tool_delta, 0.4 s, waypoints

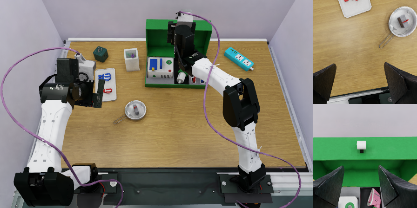R 104 709 774, 3 9 100, 100 0 -3, 58. L -248 743 440, 9 82 57, 99 0 -16, 82. Camera 947, 0 87 49, 100 0 0

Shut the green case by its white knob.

R503501546500500501496 L500500500500500500501
